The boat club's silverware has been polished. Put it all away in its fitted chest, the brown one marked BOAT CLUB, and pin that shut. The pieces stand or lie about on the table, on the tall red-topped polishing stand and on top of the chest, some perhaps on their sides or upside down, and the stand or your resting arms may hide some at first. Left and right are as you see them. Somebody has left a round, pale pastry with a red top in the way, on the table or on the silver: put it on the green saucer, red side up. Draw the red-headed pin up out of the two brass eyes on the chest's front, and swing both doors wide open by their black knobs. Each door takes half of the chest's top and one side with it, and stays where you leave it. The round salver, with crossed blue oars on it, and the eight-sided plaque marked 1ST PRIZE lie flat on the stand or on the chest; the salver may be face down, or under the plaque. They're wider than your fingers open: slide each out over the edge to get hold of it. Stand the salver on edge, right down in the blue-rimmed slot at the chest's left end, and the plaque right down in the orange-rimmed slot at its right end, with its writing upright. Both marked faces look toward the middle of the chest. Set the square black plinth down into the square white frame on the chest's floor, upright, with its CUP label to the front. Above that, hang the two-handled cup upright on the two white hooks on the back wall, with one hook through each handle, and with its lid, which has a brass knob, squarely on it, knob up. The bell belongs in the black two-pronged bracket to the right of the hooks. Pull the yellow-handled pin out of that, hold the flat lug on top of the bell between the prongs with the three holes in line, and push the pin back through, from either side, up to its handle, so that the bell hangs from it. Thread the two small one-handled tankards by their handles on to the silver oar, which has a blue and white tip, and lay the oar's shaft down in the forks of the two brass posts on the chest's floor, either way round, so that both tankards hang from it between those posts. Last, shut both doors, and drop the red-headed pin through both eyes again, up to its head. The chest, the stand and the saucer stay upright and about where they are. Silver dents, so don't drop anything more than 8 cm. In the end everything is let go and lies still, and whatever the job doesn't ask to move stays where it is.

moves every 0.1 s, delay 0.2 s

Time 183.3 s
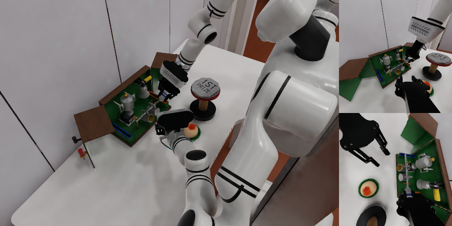C549 R491686432461592505425465556024e544560426 L495679395474552582596506527041e515609281

hold
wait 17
R494501504
R490502508
R492501508
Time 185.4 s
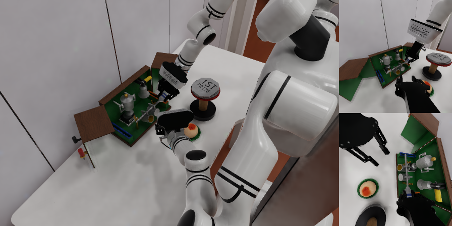C549 R490687432462592504424466555024e544561428 L495679395474552582596506527041e515609281

R494501507
R493500506
R493500507
R494500506
